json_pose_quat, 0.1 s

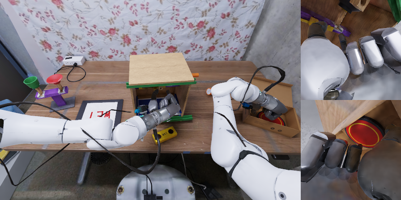R 454 -525 39, -16 -20 -97, 27 93 -24, 68, tips -67 -125 230, -65 -208 231, -20 -142 134, -1 -145 130, 17 -145 120. L 493 -21 175, 93 -1 36, 5 -99 -15, 35, tips -77 146 216, -78 192 217, -35 150 115, -16 152 116, 7 157 113. Camera 42 28 609, 68 1 -74, 0 -100 -1
{"right": {"position": [0.454, -0.525, 0.039], "rotation": [0.066, -0.145, -0.981, 0.111], "gripper": 0.068, "thumb": [-0.067, -0.125, 0.230], "index": [-0.065, -0.208, 0.231], "middle": [-0.020, -0.142, 0.134], "ring": [-0.001, -0.145, 0.130], "little": [0.017, -0.145, 0.120]}, "left": {"position": [0.493, -0.021, 0.175], "rotation": [0.063, -0.563, 0.047, -0.822], "gripper": 0.035, "thumb": [-0.077, 0.146, 0.216], "index": [-0.078, 0.192, 0.217], "middle": [-0.035, 0.150, 0.115], "ring": [-0.016, 0.152, 0.116], "little": [0.007, 0.157, 0.113]}}

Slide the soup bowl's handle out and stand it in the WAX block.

{"right": {"gripper": 0.070, "thumb": [-0.067, -0.126, 0.230], "index": [-0.065, -0.207, 0.232]}, "left": {"position": [0.505, -0.040, 0.187], "rotation": [0.040, -0.557, 0.026, -0.829], "gripper": 0.034}}
